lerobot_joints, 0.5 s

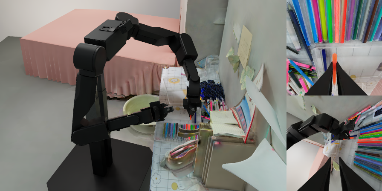R joints 2 19 22 -112 -74 0 47, 439 -26 168, 38 89 -25, 41 -40 -82, 19. L joints 66 -26 -103 76 62 -21 -60, 549 114 41, 0 -2 -100, -98 -18 0, 8. Torso joints 60. Base. Camera 720 -1201 1067, -27 78 -56, 94 33 0
{"right_j1.pos": 2.2, "right_j2.pos": 19.4, "right_j3.pos": 21.9, "right_j4.pos": -112.2, "right_j5.pos": -74.3, "right_j6.pos": 0.3, "right_j7.pos": 47.0, "right_grip.pos": 19, "left_j1.pos": 66.5, "left_j2.pos": -26.3, "left_j3.pos": -102.8, "left_j4.pos": 76.1, "left_j5.pos": 62.3, "left_j6.pos": -20.9, "left_j7.pos": -59.9, "left_grip.pos": 8, "t1.pos": 60.0, "forward.pos": 0.0, "left.pos": 0.0, "turn_left.pos": 0.0}

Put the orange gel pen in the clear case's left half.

{"right_j1.pos": 4.4, "right_j2.pos": 16.2, "right_j3.pos": 20.9, "right_j4.pos": -110.6, "right_j5.pos": -79.8, "right_j6.pos": 1.1, "right_j7.pos": 45.7, "right_grip.pos": 19, "left_j1.pos": 66.5, "left_j2.pos": -26.3, "left_j3.pos": -102.8, "left_j4.pos": 76.1, "left_j5.pos": 62.3, "left_j6.pos": -20.9, "left_j7.pos": -59.9, "left_grip.pos": 0, "t1.pos": 60.0, "forward.pos": 0.0, "left.pos": 0.0, "turn_left.pos": 0.0}
